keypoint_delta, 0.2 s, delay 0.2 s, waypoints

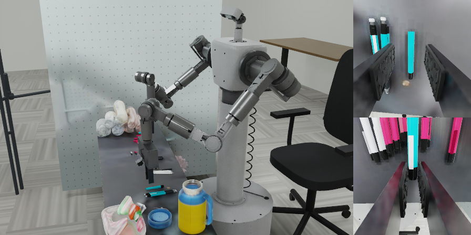R -146 812 1998, 0 100 0, -22 0 98, 10. L -118 807 1428, 4 100 1, -34 1 94, 31. Camera 866, 0 34 94, 100 0 0

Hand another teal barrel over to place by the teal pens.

R495496434531480438529496426 L500503499499500506501501498
